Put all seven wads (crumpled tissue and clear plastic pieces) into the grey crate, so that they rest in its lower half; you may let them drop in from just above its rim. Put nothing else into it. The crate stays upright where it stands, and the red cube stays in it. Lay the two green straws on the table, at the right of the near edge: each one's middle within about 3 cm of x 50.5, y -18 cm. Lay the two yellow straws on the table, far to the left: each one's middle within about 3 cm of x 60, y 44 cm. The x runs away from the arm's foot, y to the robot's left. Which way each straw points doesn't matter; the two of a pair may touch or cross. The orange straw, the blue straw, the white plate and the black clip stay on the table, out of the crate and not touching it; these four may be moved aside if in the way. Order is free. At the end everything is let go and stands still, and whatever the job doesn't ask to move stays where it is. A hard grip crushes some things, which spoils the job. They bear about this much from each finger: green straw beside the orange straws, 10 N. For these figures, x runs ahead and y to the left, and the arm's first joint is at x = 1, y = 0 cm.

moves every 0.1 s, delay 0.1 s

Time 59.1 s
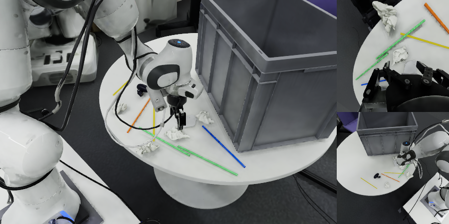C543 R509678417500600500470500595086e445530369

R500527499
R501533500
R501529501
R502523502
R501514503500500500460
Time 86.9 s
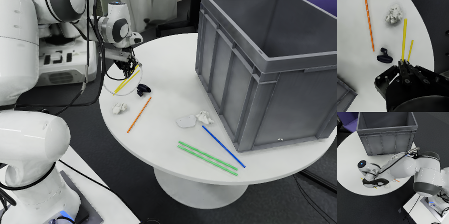C543 R449675499501600500407500538006e426551397

R477517542499506501500
R487528527500503501500
R492531517
R497527507
R498522505
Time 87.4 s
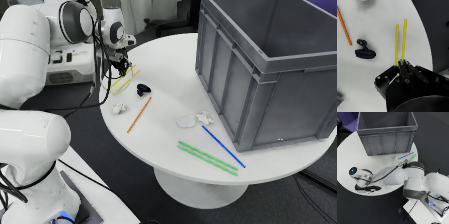C543 R440686514501600499410501544006e423570407

R499515501
R500510501
R499503501500501501507
R499500501500501501507
R499499501500500501505
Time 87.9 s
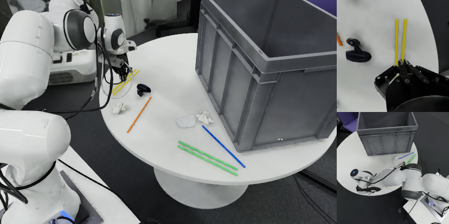C543 R440694515501600500410501545011e423576409

hold
hold
hold
R500490500
R500481500
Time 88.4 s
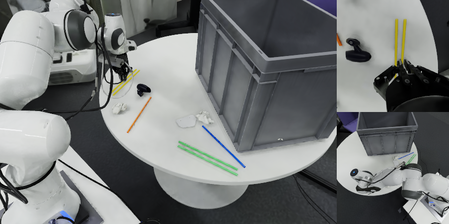C543 R440693515500600500410500545013e423574409

R500464496500501500540
R500454492500502500540
R501459470499507500540
R502469451499512500540
R504489437500516499540
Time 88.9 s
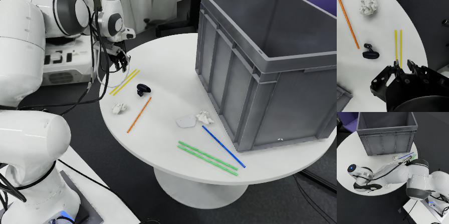C543 R440676512499600499413500549034e423562404

R503499436501518499540
R502505436501518499534
R503502437501518500525
R503499440501515500516
R502500445501512500506
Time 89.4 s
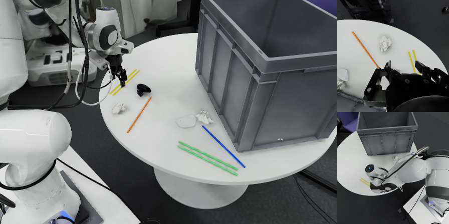C543 R442674476500600499436500576083e420537386

R501505456501508499500
R501507464500505499500
R501508479
R501508489
R500504497
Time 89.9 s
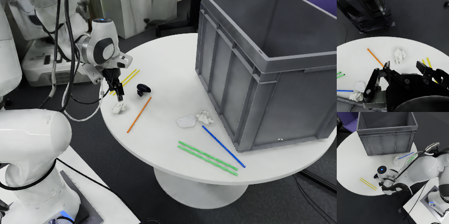C543 R443677458500600499445501583086e420530378

R500502498
hold
hold
R499507499
R498515500
R498527500
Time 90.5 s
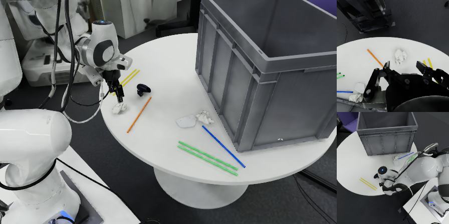C543 R443679457500600499444501583086e420531379

R498532501
R500528502
R500522502
R500514501501500501460
R500510500501500501460
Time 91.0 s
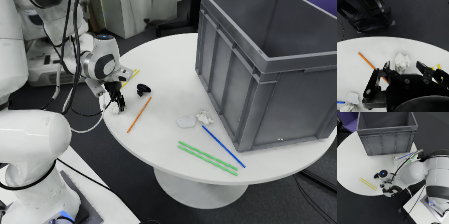C543 R442692457501600499445501583086e421538387

R500504500500500500460
R500501501500500500460
R499500501500500500460
R501500499500500500460
R500494499500500500460
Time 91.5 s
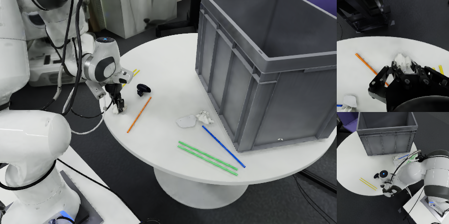C543 R442694457500600500444500583047e421539389

R500487499500500500460
R500471499500500500460
R500460498499500500460
R500462497
R500472497
